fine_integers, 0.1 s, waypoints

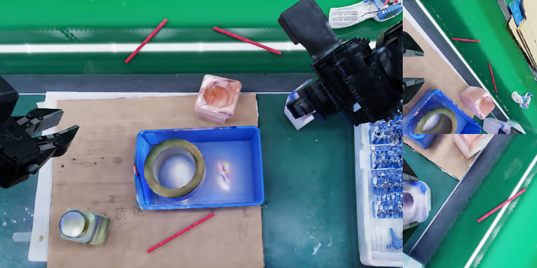R 404 -135 90, 21 15 -97, 57 -82 0, 49. L 335 237 175, 49 -48 -73, -69 -73 1, 28. Camera 157 4 844, 24 5 -97, 1 -100 -4
40442,-13476,8971,-29007,-9089,-3769,4911,33462,23694,17478,24972,-9897,9770,2778

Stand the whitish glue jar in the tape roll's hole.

40087,-12424,12829,-29033,-9173,-3858,3834,33513,23780,17454,24991,-9890,9767,2809
